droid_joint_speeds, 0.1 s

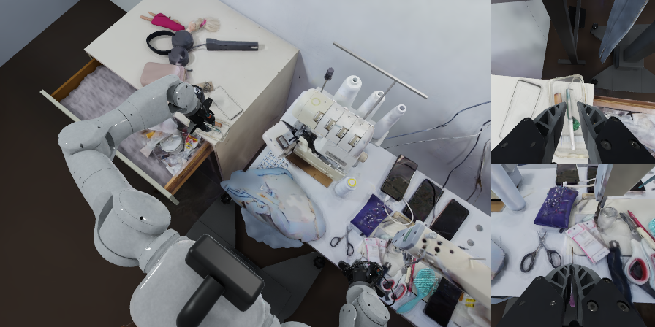R joints -142 -38 110 -133 72 38 -28, 307 -313 36, 58 5 -81, 2 -100 -4, 2. L joints 64 -19 -45 -80 -4 1 -60, 394 394 -12, 17 -29 -94, -98 -12 -14, 17. Camera 94 -16 1044, 24 19 -95, 62 -78 0

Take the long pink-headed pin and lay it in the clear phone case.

[0.42, 0.02, -0.20, -0.16, 0.29, 0.03, -0.07, 1.00, -0.15, 0.16, -0.03, -0.49, 0.05, -0.23, -0.34, 0.80]
